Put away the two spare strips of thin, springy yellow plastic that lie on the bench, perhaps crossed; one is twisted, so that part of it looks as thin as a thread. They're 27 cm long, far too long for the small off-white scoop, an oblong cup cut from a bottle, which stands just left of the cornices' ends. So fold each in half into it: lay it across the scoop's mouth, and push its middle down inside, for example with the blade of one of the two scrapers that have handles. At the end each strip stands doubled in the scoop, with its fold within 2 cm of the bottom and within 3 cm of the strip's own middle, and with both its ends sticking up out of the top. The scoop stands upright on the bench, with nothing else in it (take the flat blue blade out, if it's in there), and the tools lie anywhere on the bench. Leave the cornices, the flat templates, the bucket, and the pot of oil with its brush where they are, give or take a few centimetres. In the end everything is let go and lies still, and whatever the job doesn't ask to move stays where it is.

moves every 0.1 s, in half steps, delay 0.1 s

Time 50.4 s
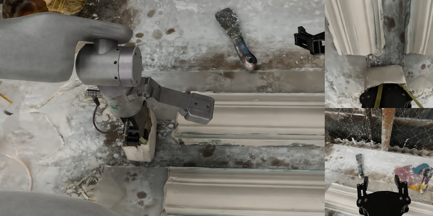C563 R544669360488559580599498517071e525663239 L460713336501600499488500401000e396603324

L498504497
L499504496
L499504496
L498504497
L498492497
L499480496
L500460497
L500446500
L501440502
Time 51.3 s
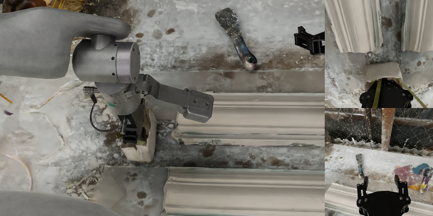C563 R544669360488559580599498517071e525663239 L460708335500600499488499401000e395599324

L501442502
L501426502e497436500
L500410500e498420497
L493398507
L485396506
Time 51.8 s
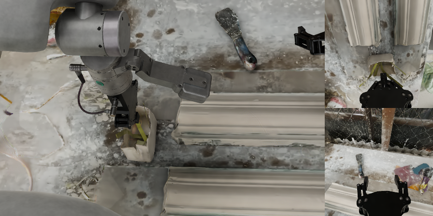C563 R544669360488559580599498517071e525663239 L460689335501600499488499401000e390585324

L457416511502492486540
L429438514503486473540e371452460
L394468514499480464540e330476434
L377482517499480461540
L379494513497478465530
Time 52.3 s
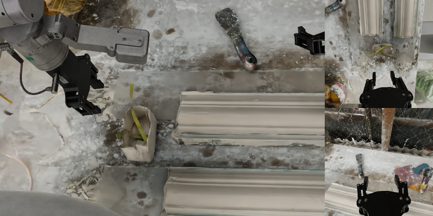C563 R544669360488559580599498517071e525663239 L444673338521598501497501400046e366574314

L397494510498482470518
L430496506499488478505
L455498503500490486500e448528448
L483498500500496493500e475520476
L494502499
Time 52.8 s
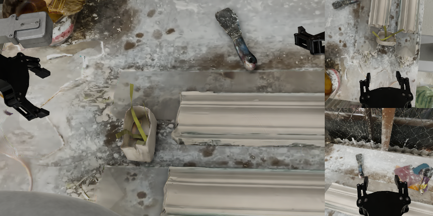C563 R544669360488559580599498517071e525663239 L425672340540591504509500400070e340579295

hold
hold
hold
hold
hold
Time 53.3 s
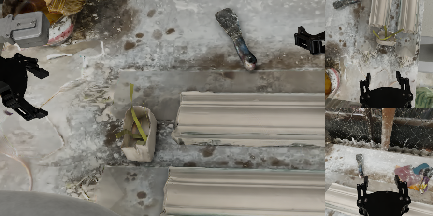C563 R544669360488559580599498517071e525663239 L424672340541591503509500400070e339580295

hold
hold
hold
hold
hold
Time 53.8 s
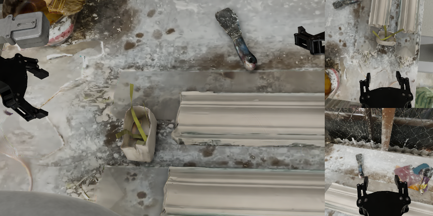C563 R544669360488559580599498517071e525663239 L424672340541591503509500400070e339580295

hold
hold
hold
hold
hold
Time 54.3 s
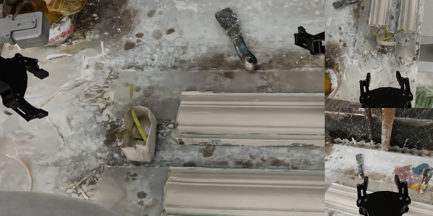C563 R544669360488559580599498517071e525663239 L424672340541591503509500400070e339580295

done
